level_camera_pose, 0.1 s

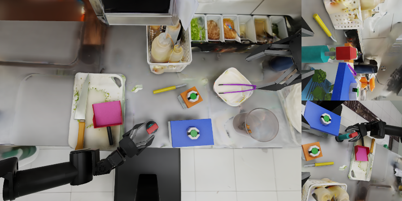R 269 361 121, -69 71 -17, -24 0 97, 69. L -5 629 -40, 77 14 62, 62 0 -78, 57. Camera 707, 1 99 14, 100 -1 0
R567590280431571483476500597069 L499657240577514562562500422057

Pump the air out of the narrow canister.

R567590280431571483476500597070 L496655238577514562562500422058
